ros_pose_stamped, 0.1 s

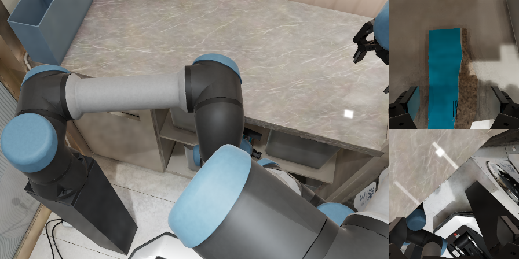R 329 -339 314, -2 -1 -100, -67 -74 2, 85. L 408 -129 -384, 45 -6 -89, -13 -99 1, 66. Camera -219 -115 947, 44 14 -89, 30 -95 0
right_pose: {position: {x: 0.3287, y: -0.3387, z: 0.3143}, orientation: {x: 0.932, y: -0.362, z: -0.007, w: 0.006}}
right_gripper: {position: 0.0849}
left_pose: {position: {x: 0.4081, y: -0.1286, z: -0.3845}, orientation: {x: 0.971, y: -0.062, z: 0.232, w: 0.017}}
left_gripper: {position: 0.0657}

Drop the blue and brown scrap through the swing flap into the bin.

left_pose: {position: {x: 0.4089, y: -0.1280, z: -0.3871}, orientation: {x: 0.971, y: -0.062, z: 0.231, w: 0.017}}
left_gripper: {position: 0.0660}
